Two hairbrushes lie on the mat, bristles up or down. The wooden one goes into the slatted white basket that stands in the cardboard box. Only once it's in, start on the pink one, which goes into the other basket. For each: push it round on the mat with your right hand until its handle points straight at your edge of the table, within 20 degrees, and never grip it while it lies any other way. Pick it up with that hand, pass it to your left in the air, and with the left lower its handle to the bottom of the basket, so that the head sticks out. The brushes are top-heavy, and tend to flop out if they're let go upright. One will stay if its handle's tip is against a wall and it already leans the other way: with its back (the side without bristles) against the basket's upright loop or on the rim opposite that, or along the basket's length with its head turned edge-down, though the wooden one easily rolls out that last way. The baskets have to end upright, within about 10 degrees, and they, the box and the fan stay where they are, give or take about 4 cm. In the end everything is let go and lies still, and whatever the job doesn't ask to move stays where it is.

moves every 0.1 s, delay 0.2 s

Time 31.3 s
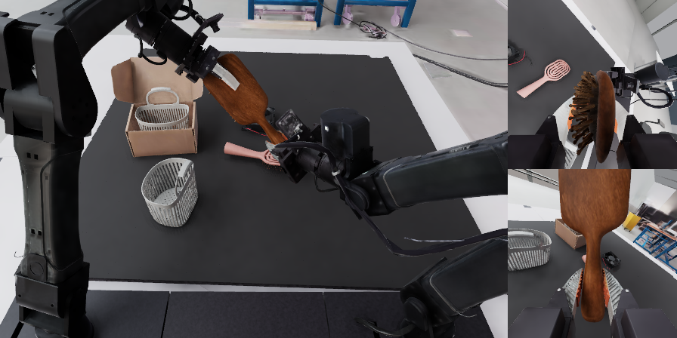C545 R514610383444529578568463563028 L493587392580560491535443426042

hold
hold
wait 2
R502499497500500499530
R504498494500500499530
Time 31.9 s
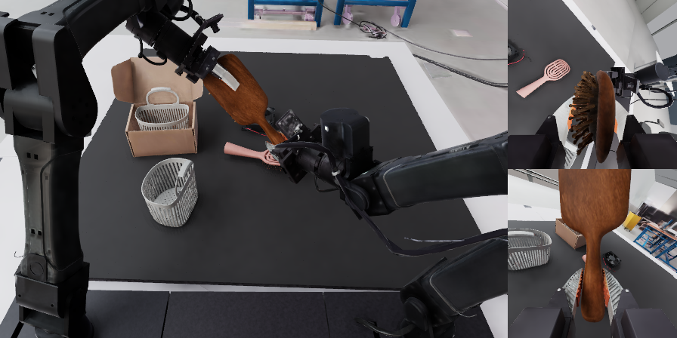C545 R514611383444529577568463563028 L493587392580560491535442426042

R511496488500501499526
R518498482498501498500 L501496500
R526507481493502497500 L487492504506501501490
R531520482488503494500 L473488509512501503490
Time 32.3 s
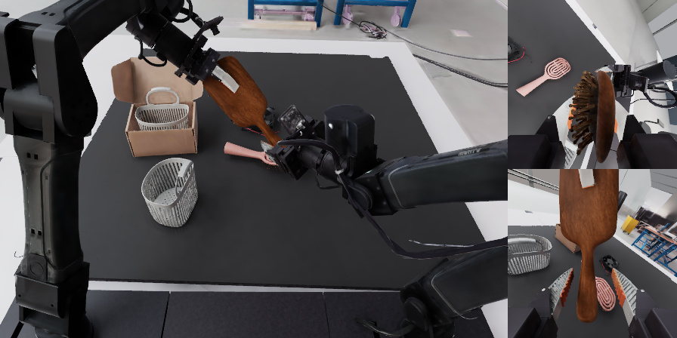C545 R514605382442524578569463562057 L492588392579561491536442427042

R532530486485504493500 L463485512516501504490
R532536491481505492500 L457484514519501505490
R532538495479505493500 L457484511520503505490
R530536498479506493500 L462483508520504505490
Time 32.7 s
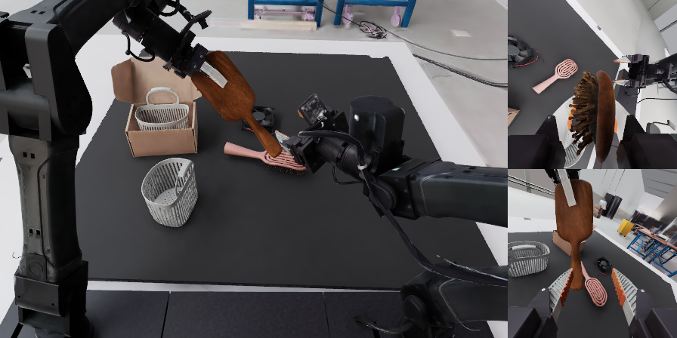C545 R522598379444522580571464560057 L485586396577563497538450423042

R527528500479506495500 L461482508522504506490
R526522501479506496500 L460482508524504508490
R522522500481505496500 L467484506521504507490
R521525498479506496500 L468487507522503508490
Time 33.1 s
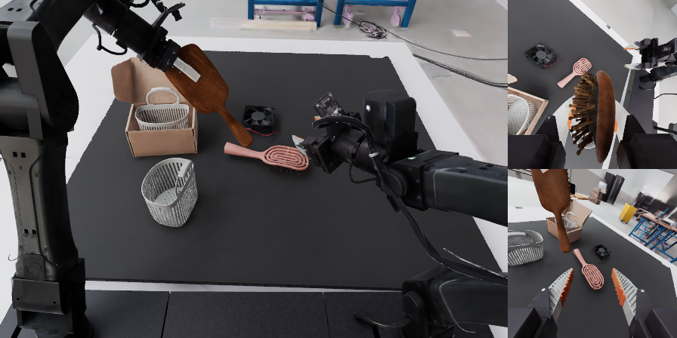C545 R531602381450534580574469560057 L472585400574567507540465415042

R521529497475507496500 L467491508524503509490
R522529498473509496500 L467495509526502511490
R523527497473510496500 L468495513528502513490
R520530493472510496500 L473496515530502514490
